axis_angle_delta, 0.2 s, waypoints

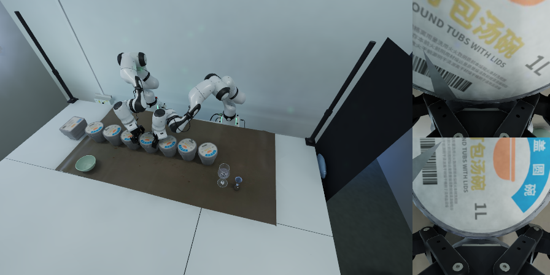R 566 -194 87, 0 27 -96, 100 1 0, 88. L 565 -70 84, -1 -26 -97, 100 -1 0, 88. Camera 1379 522 1171, -66 -16 -74, -24 97 0

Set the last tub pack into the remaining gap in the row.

right position: -0.3 -0.9 0.6; rotation: -0.70 0.68 0.22 0.4
left position: 0.1 0.8 0.7; rotation: 0.43 0.68 0.59 0.1
